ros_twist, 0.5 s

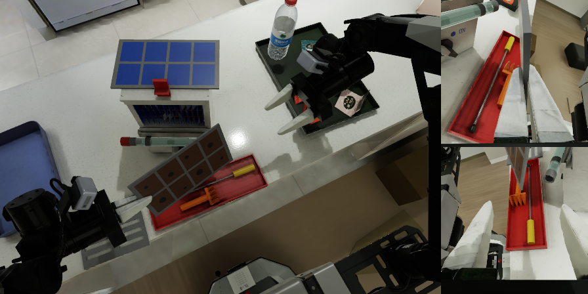R 376 -175 199, -4 95 -31, 96 -4 -27, 62. L 337 139 176, 11 -97 -22, -90 -19 40, 4. Camera 174 48 717, 34 -16 -93, -42 -91 0

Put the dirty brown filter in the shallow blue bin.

right_twist: {linear: {x: 0.038, y: -0.112, z: -0.018}, angular: {x: -0.11, y: -0.01, z: -0.34}}
right_gripper: {position: 0.099}
left_twist: {linear: {x: -0.010, y: 0.080, z: 0.012}, angular: {x: -0.08, y: 0.25, z: 0.26}}
left_gripper: {position: 0.000}
